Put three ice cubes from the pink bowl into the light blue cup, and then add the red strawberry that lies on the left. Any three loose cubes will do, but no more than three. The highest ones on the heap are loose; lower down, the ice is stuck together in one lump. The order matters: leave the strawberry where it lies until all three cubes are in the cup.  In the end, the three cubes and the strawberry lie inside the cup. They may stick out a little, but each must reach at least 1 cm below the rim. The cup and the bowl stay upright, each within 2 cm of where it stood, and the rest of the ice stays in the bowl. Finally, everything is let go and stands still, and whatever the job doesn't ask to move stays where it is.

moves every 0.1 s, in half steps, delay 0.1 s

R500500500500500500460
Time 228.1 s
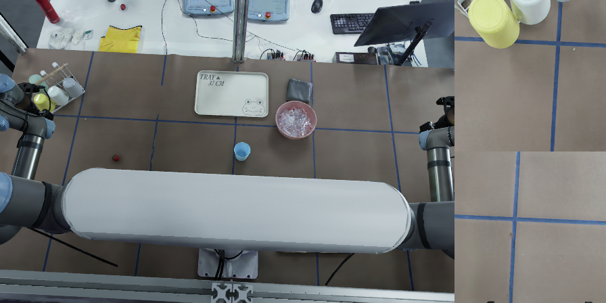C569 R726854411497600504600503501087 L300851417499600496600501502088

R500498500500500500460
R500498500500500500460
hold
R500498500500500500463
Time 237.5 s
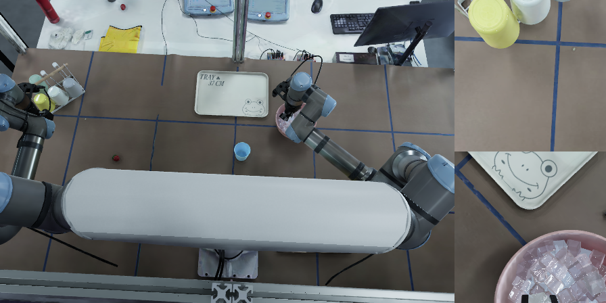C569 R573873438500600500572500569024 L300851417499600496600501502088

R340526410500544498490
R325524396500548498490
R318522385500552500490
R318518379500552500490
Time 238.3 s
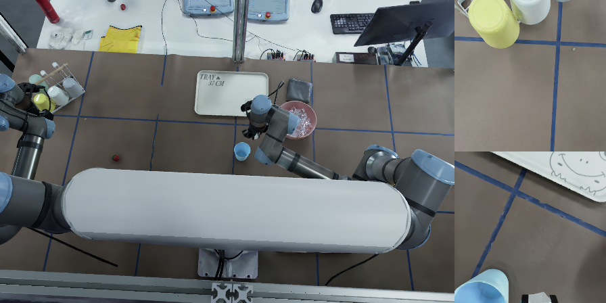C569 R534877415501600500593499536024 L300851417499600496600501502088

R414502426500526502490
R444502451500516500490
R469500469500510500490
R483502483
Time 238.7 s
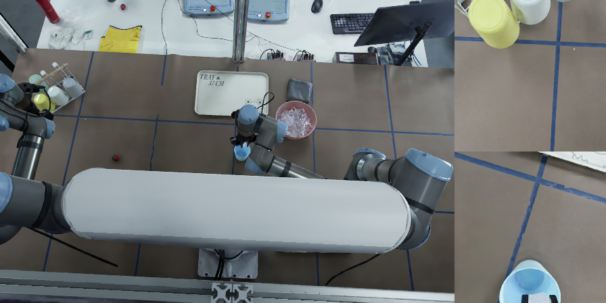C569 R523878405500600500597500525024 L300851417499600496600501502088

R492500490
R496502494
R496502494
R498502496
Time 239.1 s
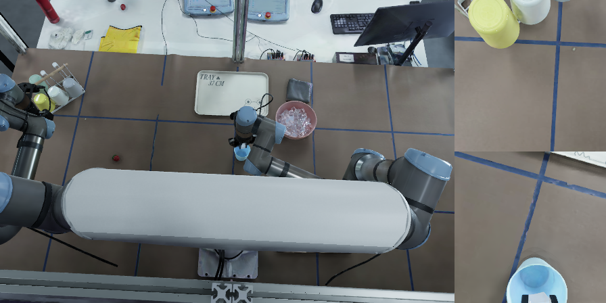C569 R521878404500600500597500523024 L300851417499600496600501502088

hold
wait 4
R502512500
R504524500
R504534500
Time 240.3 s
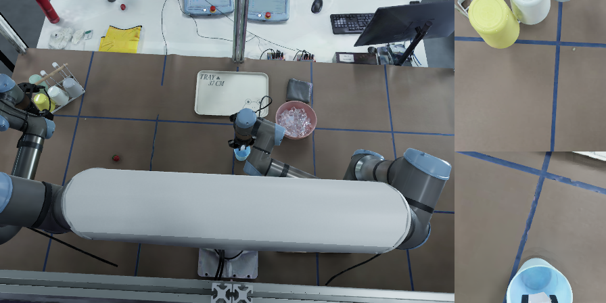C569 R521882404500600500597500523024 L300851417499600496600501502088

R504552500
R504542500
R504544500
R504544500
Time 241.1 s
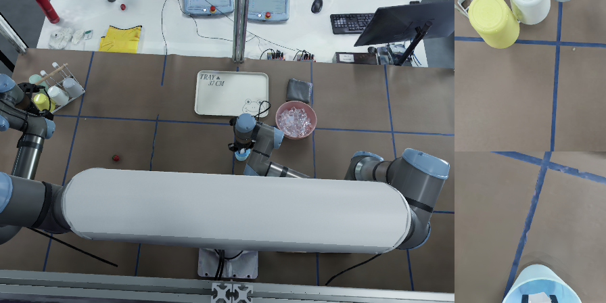C569 R521892404500600500597500523024 L300851417499600496600501502088

R504518500500500500508
R504510500500500500508
R504504500500500500508
R504482500500500500505
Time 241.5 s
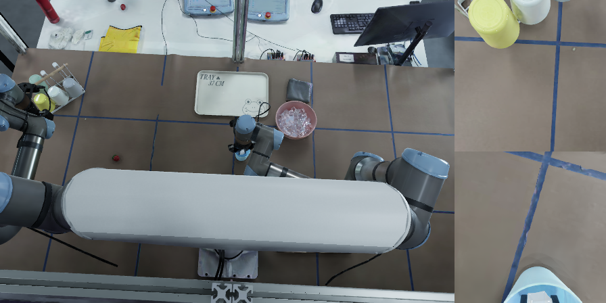C569 R521894404500600500597500523030 L300851417499600496600501502088

R504462500
R506424502500500498506
R510392506500500500506
R525384515500500500506
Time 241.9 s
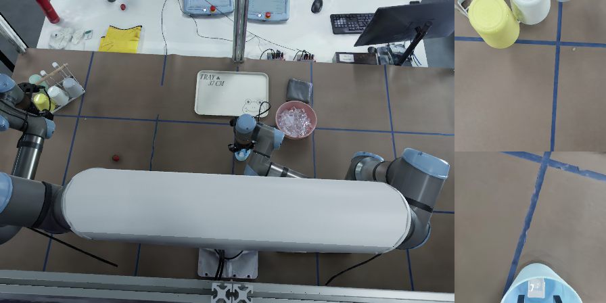C569 R522890403500600500597500523032 L300851417499600496600501502088

R535382520500500500506
R533412518
R527440515
R518468509
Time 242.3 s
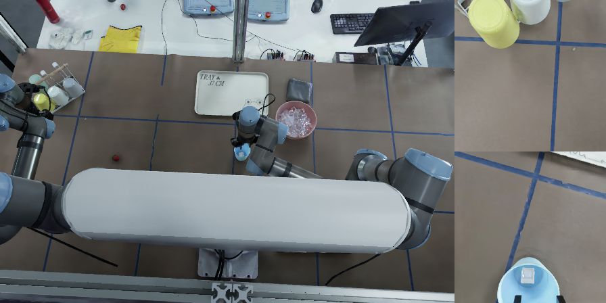C569 R524877405500600500597500524038 L300851417499600496600501502088

R510482508
R506492504
hold
hold
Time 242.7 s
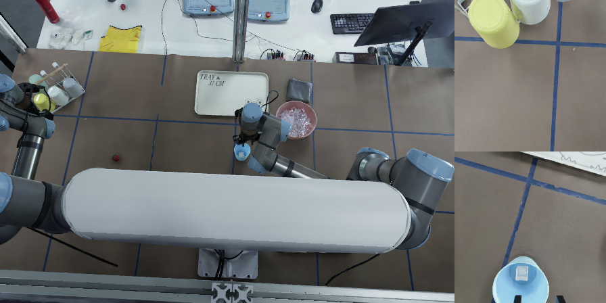C569 R526874406500600500597500523038 L300851417499600496600501502088

R498506500
R496506498
R496506498
R498506498
R498504498
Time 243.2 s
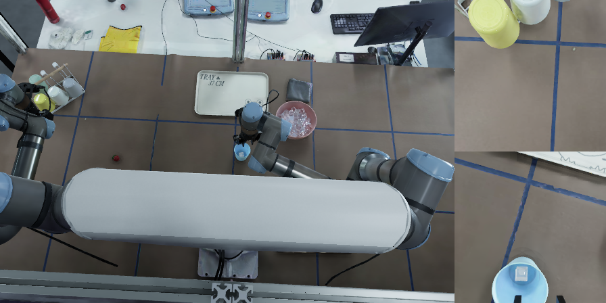C569 R527874406500600500597500523038 L300851417499600496600501502088

R498502498
hold
hold
hold
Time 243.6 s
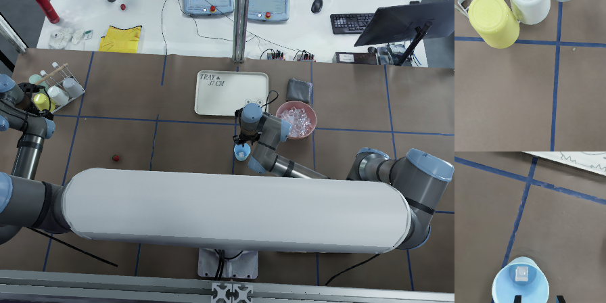C569 R526874406500600500597500523038 L300851417499600496600501502088

hold
R533504526500510500500
R624520584500534498500
R748530652500566498500
R733528641500562498500
R687520609500548498500
R746516620500562500500
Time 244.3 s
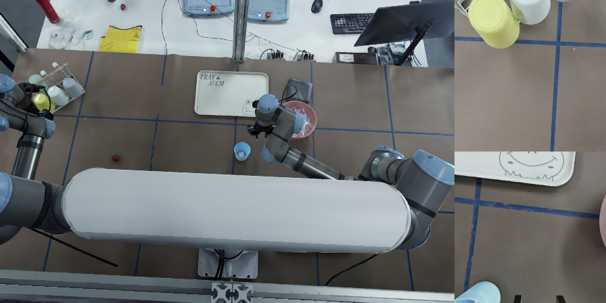C569 R546877419501600500600499505038 L300851417499600496600501502088

R690510589500548500500
R753506604500562502500
R698502577500548502500
R687498567502546502500
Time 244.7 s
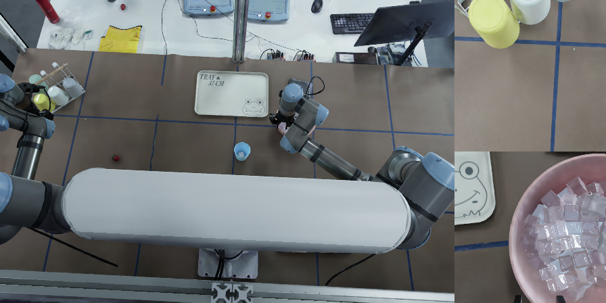C569 R568879430501600499599499485038 L300851417499600496600501502088

R630498544502532502500
R587498526500520500500
R551500514500512500500
R528500507
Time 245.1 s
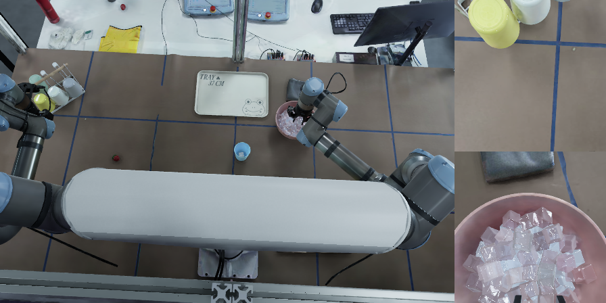C569 R588879437500600500595500468038 L300851417499600496600501502088

R516500505
R510500504
R506500502
hold
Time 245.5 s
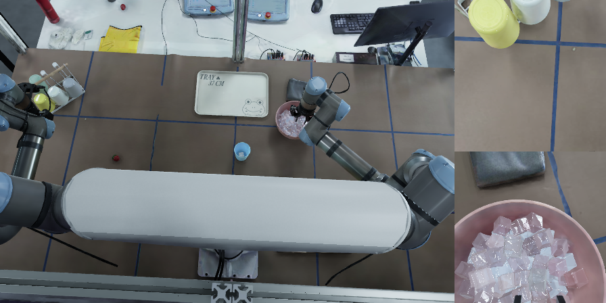C569 R591879438500600500594500466038 L300851417499600496600501502088

hold
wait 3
R500510506500506500500
R503520512500512500500
R503528516500516500500
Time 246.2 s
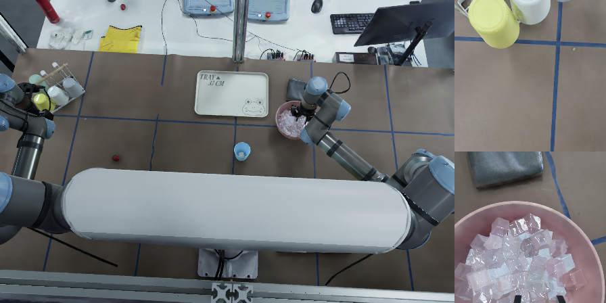C569 R591879438500600500594500465038 L300851417499600496600501502088

R503534518500514500500
R503540516500510500500
R501540512
R500540508
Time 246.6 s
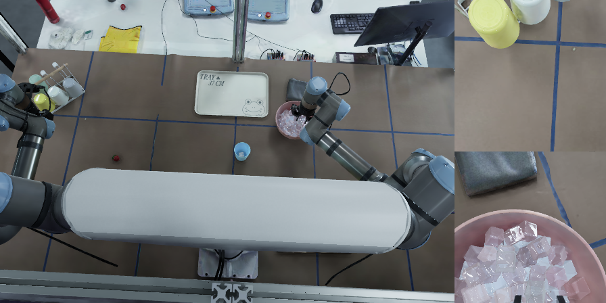C569 R592882440500600500592500460038 L300851417499600496600501502088

R498532504
R498528502
R496520500
R496514500
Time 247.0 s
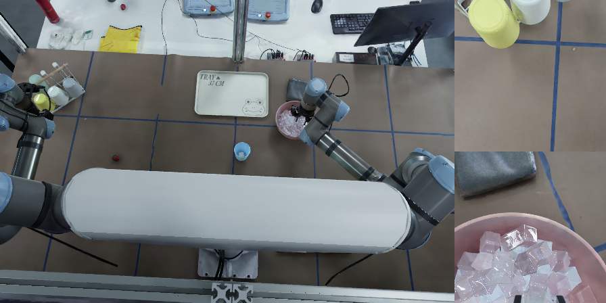C569 R593887441500600500591500459038 L300851417499600496600501502088

R496510498500500500462
R496504498500500500462
R496502498500500500462
R496500498
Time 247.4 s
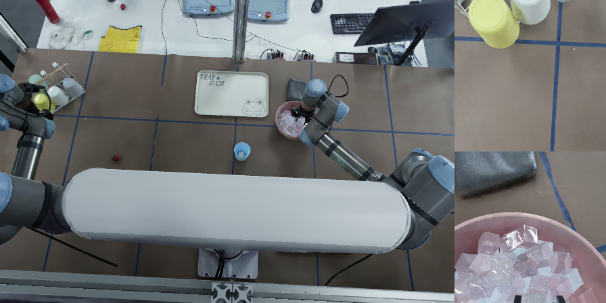C569 R592888441500600500591500459032 L300851417499600496600501502088

R500502496500500500475
R500500498500500500479
R500486498500500500479
R500470498500500500479
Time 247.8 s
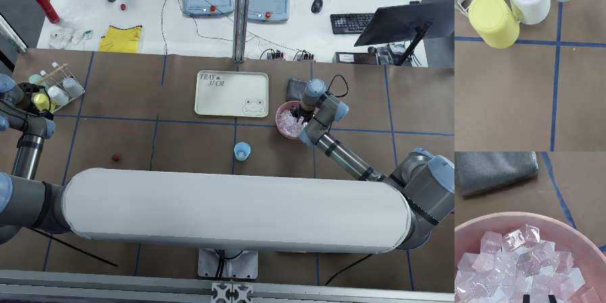C569 R592888441500600500591500459021 L300851417499600496600501502088

R494440494
R488414493
R477408487
R467408482
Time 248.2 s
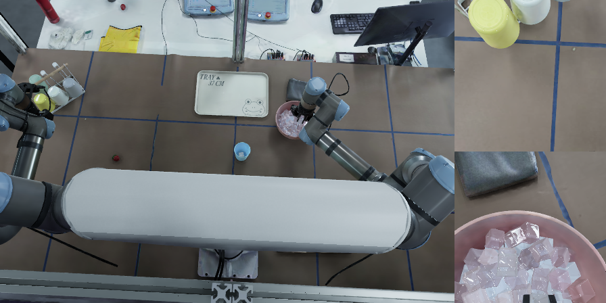C569 R591882441500600500591500459021 L300851417499600496600501502088

R469430485
R477452489
R486472495
R492484498
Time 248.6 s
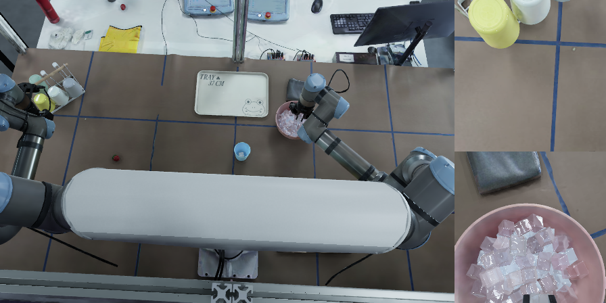C569 R588874439500600500591500459021 L300851417499600496600501502088

R496492500
hold
hold
R502504502
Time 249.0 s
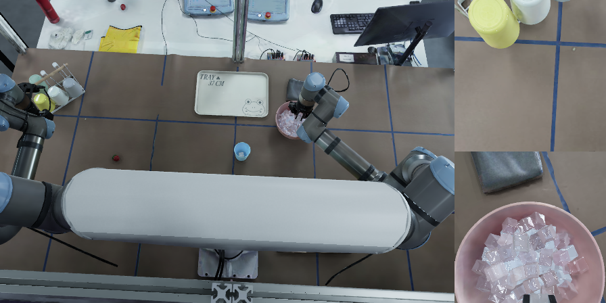C569 R587872438500600500591500459021 L300851417499600496600501502088

R502504502
R502504502
R502504500
R502504500
hold
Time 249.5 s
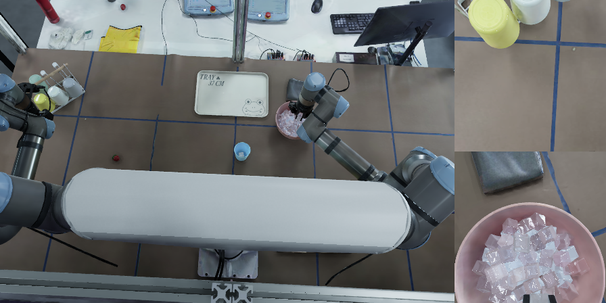C569 R587872439500600500591500459021 L300851417499600496600501502088

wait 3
R459508486
R359522447500502498490
R230538383
R246532390
R299520409
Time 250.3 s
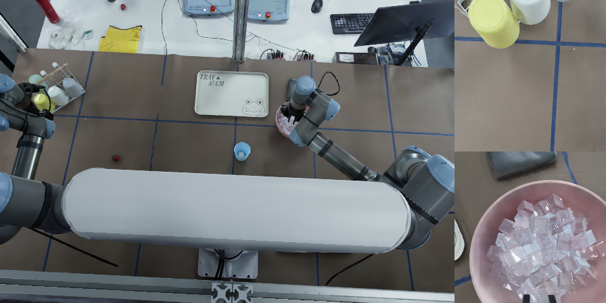C569 R574875433501600500591499458021 L300851417499600496600501502088

R251518366500504500490
R309510393
R257506349
R314500379
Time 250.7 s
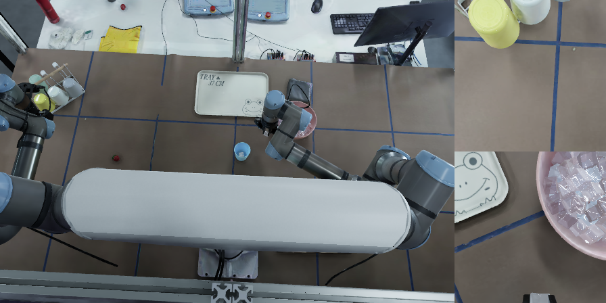C569 R546878420501600500590499457021 L300851417499600496600501502088

R326496382500502502490
R382494416
R423494444
R454496468
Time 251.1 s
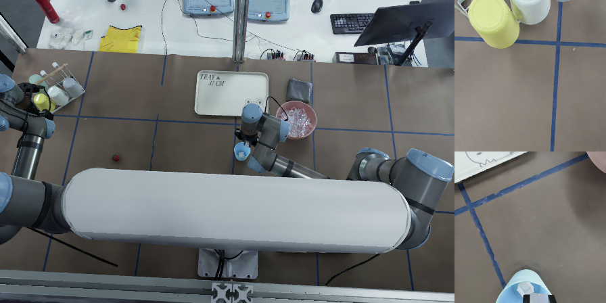C569 R526878406501600500590499456021 L300851417499600496600501502088

R475496483
R486496491
R492496496
hold
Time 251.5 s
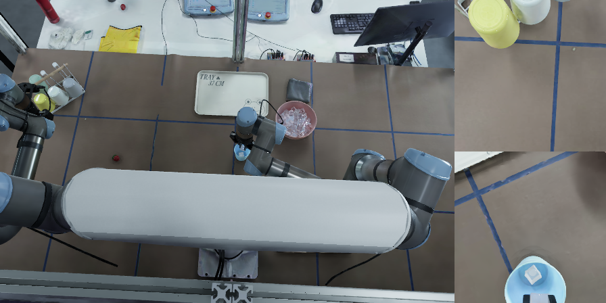C569 R522878403501600500590499456021 L300851417499600496600501502088

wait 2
R504500502
R504500502
R504502502
R504502502
R504502502
R504502502
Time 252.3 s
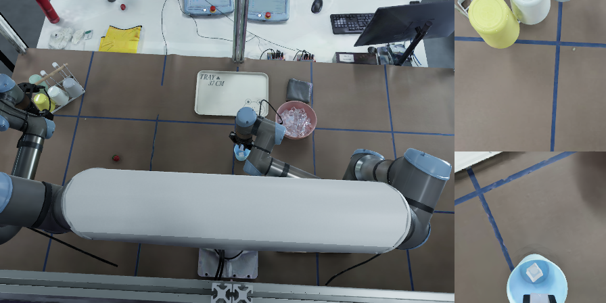C569 R521877403500600500590499456021 L300851417499600496600501502088

hold
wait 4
R500512498
R500524496
R502534494
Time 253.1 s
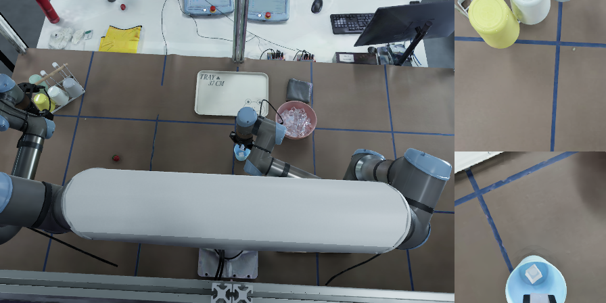C569 R522878403500600500590500456021 L300851417499600496600501502088

R502538492
R502542492
R502546494
R500548496
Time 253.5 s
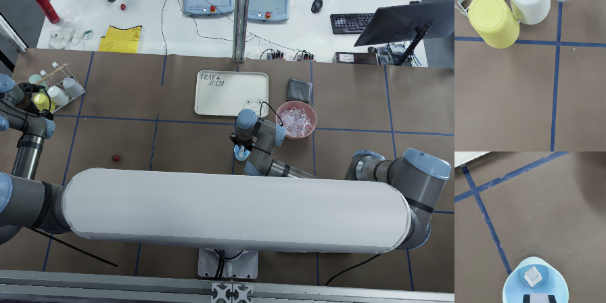C569 R522882403500600500590500456021 L300851417499600496600501502088

R500550496
R500552496
R500552496
R500552496
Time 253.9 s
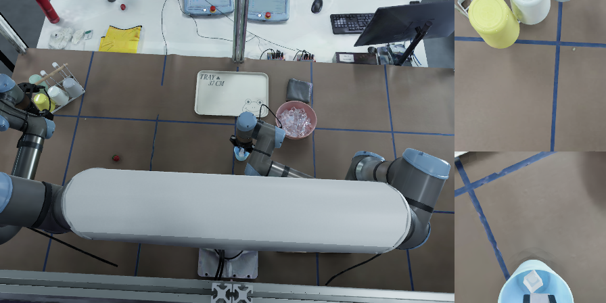C569 R522887403500600500590500456021 L300851417499600496600501502088

R500544498
R500532498500500500514
R500520498500500500508
R500510496500500500508
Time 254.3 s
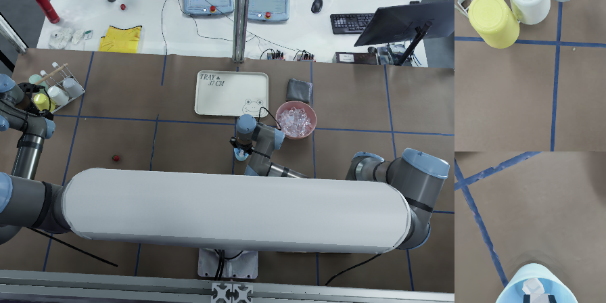C569 R522892403500600500590500456021 L300851417499600496600501502088

R500502496500500500508
R500482496
R500464496
R504430500
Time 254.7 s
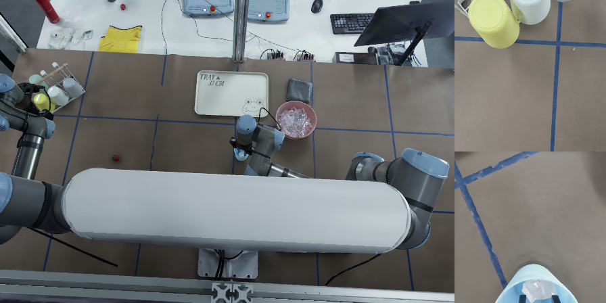C569 R522893403500600500590500456029 L300851417499600496600501502088

R508400506
R521390517500500500509
R529390525500500500509
R525418523500500500509
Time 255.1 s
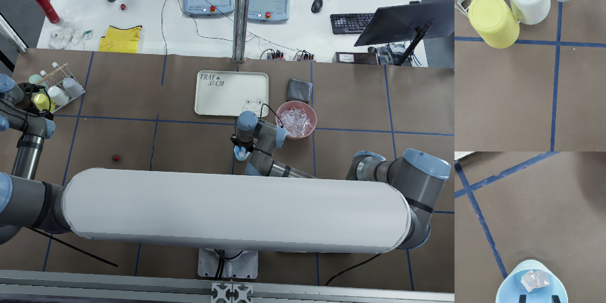C569 R523885403501600500590499456029 L300851417499600496600501502088

R519444517500500500509
R510466510
R504480506
R500488504
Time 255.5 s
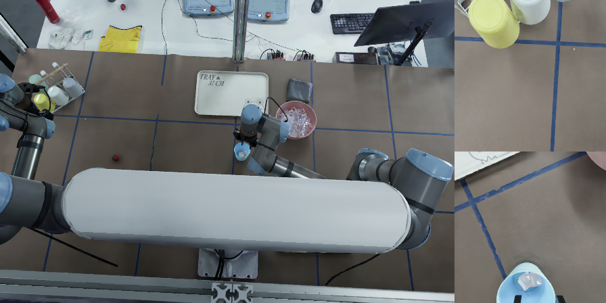C569 R526876405501600500590499456038 L300851417499600496600501502088

R500492502
R498494502
hold
hold
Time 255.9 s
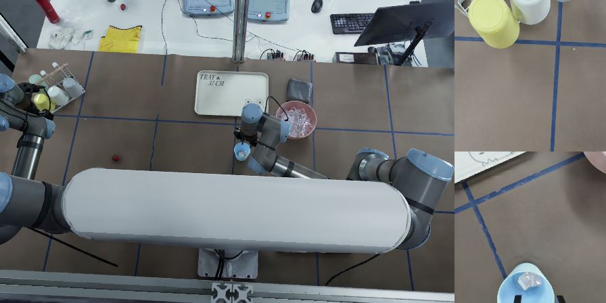C569 R526875405501600500590499456038 L300851417499600496600501502088

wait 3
R531510531
R611524607500502498500
R724536700500504498500
R713534684
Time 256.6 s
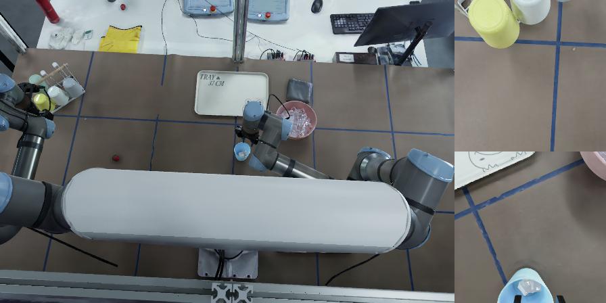C569 R530875410500600500590500456038 L300851417499600496600501502088

R671524642
R732518667500506500500
R682512623
R748508652
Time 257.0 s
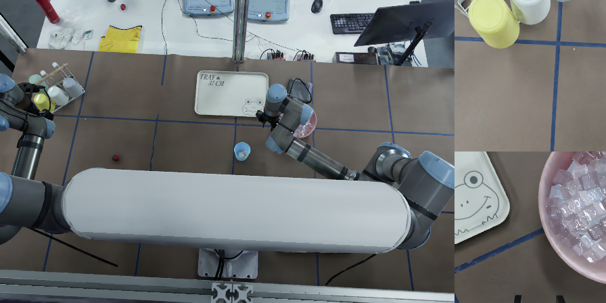C569 R555878431501600500589499454038 L300851417499600496600501502088

R696504613
R687502599500504502500
R631500566
R586502540
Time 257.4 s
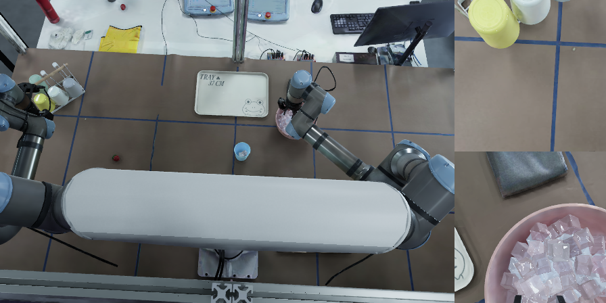C569 R579878447501600500588500453038 L300851417499600496600501502088

R551502522
R529504511
R516504503
R510504502
